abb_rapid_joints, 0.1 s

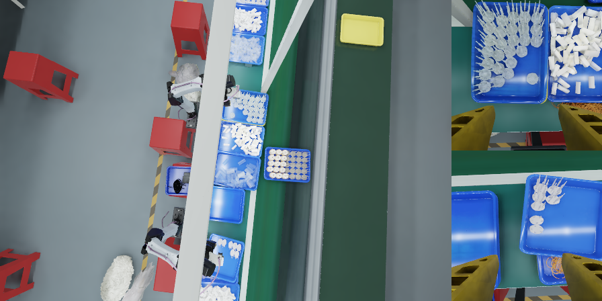R joints -11 78 98 -81 -4 -9, 287 -446 301, 48 -2 -88, -2 -100 2, 59. L joints 14 78 97 -84 7 11, 273 446 293, 44 -2 -90, 1 -100 3, 60. Camera 303 -4 1453, -1 11 -99, 99 12 0
T_ROB_R: MoveAbsJ [-10.7,78.5,98.3,-81.5,-3.8,-9.2], vmax, fine, tool0;
T_ROB_R: g_MoveTo 59.3;
T_ROB_L: MoveAbsJ [13.6,77.6,96.6,-83.6,7.1,11.2], vmax, fine, tool0;
T_ROB_L: g_MoveTo 60.4;

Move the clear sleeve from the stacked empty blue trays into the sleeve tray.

T_ROB_R: MoveAbsJ [-11.5,77.2,98.3,-82.5,-5.3,-10.0], vmax, fine, tool0;
T_ROB_R: g_MoveTo 60.4;
T_ROB_L: g_MoveTo 60.5;
